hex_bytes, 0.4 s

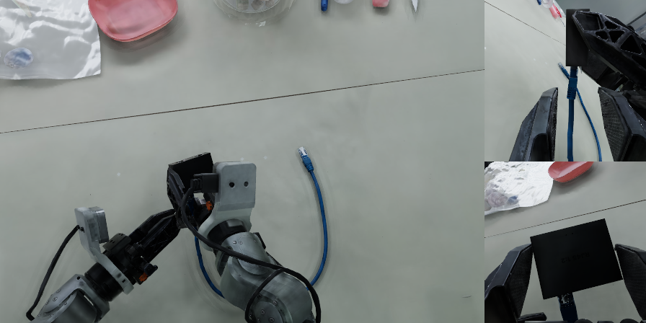R -64 645 286, -39 31 87, 87 41 25, 64. L -93 662 230, 67 7 74, 50 -77 -38, 31. Camera 746, 0 91 42, 100 0 0

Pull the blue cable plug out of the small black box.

7FC805801800800800B98800800800800800800A6A
